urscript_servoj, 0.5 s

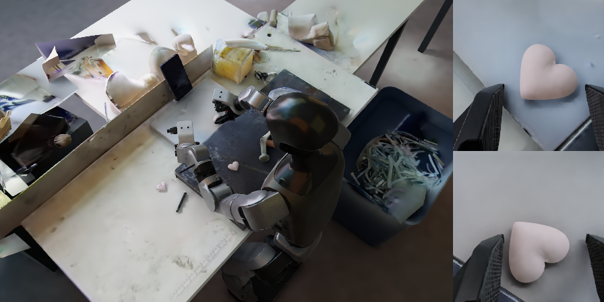R joints -46 -16 -1 25 -16 52 44, 398 -134 37, 56 34 -76, 53 -85 0, 45. L joints -53 5 -11 26 13 57 -37, 393 16 37, 49 -44 -75, -66 -75 2, 46. Camera -170 455 1132, 35 -39 -85, -74 -67 0
servoj([-0.8087, -0.2855, -0.0201, 0.4281, -0.2779, 0.9124, 0.7744]) # right
rq_move(116) # right
servoj([-0.9186, 0.0951, -0.1910, 0.4525, 0.2346, 0.9966, -0.6474]) # left
rq_move(113) # left

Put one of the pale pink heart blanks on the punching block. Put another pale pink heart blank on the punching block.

servoj([-0.8140, -0.2897, -0.0208, 0.4307, -0.2667, 0.9152, 0.7827]) # right
rq_move(113) # right
servoj([-0.9182, 0.0933, -0.1991, 0.4493, 0.2356, 0.9902, -0.6484]) # left
rq_move(112) # left
